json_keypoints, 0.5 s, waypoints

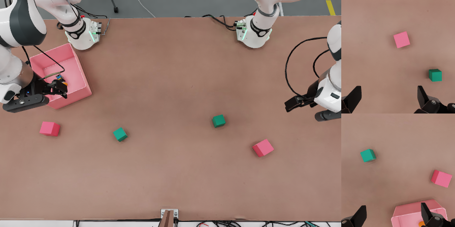R 545 -425 350, -1 4 -100, 26 -96 -4, 89. L 585 491 354, 1 0 -100, 18 -98 1, 89. Camera 855 32 1062, -33 -2 -94, 0 100 -2
{"right": {"points": [545.8, -429.1, 469.4, 530.6, -372.1, 351.6, 559.1, -477.0, 347.4]}, "left": {"points": [583.6, 491.0, 473.7, 595.1, 437.2, 354.0, 575.1, 544.1, 353.4]}}

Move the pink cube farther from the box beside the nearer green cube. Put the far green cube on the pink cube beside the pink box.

{"right": {"points": [590.3, -290.1, 316.8, 562.5, -242.1, 197.3, 617.4, -336.1, 196.4]}, "left": {"points": [668.1, 478.9, 290.8, 692.9, 430.2, 170.9, 644.5, 527.7, 170.7]}}
